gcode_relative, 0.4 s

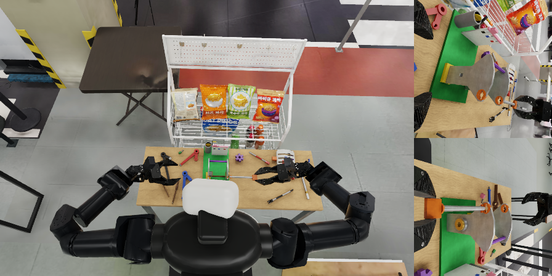R 353 -245 149, 3 87 -50, 100 -2 2, 30. L 384 152 147, 24 -85 -47, -96 -28 0, 79. Camera -112 20 1347, 50 -1 -86, 0 -100 1

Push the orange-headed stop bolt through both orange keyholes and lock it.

T1 G91 G1 X0.7 Y10.9 Z0.6 A0.0 B0.0 C0.0 S0.0
T2 G91 G1 X0.0 Y0.0 Z0.0 A0.0 B0.0 C0.0 S80.4
